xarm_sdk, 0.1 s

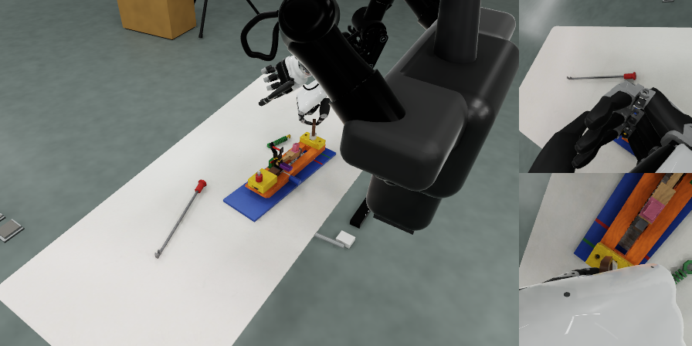R 362 -196 111, -22 6 -97, 86 48 -16, 7, tips -36 131 217, -31 155 203, -40 120 158, -60 125 150, -80 130 142. L 398 47 300, 43 55 -71, 40 -83 -39, 34, tips 36 120 223, 31 170 207, 41 123 159, 61 128 151, 82 134 144. Camera -118 796 841, 43 -62 -65, -82 -57 0
right.set_servo_cartesian([361.8, -195.5, 110.6, -170.5, -9.0, 117.5])
right.set_gripper_position(58)
right.move_thumb(-36.3, 131.3, 217.4)
right.move_index(-31.5, 155.2, 203.5)
right.move_middle(-39.5, 119.9, 158.5)
right.move_ring(-60.1, 124.9, 150.1)
right.move_little(-80.2, 130.0, 142.2)
left.set_servo_cartesian([397.5, 46.6, 299.8, -151.3, -35.4, 8.3])
left.set_gripper_position(312)
left.move_thumb(36.2, 120.0, 223.4)
left.move_index(31.1, 170.3, 207.3)
left.move_middle(40.9, 122.6, 159.0)
left.move_ring(61.3, 127.7, 150.9)
left.move_little(81.7, 134.4, 144.4)

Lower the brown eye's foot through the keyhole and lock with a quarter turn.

right.set_servo_cartesian([363.2, -197.0, 110.7, -170.6, -8.7, 125.8])
right.set_gripper_position(0)
right.move_thumb(-36.3, 131.0, 217.5)
right.move_little(-80.1, 130.0, 142.1)
left.set_servo_cartesian([397.5, 46.5, 299.8, -151.2, -35.4, 8.2])
left.set_gripper_position(363)
left.move_thumb(36.2, 120.6, 223.3)
left.move_index(31.1, 170.1, 207.3)
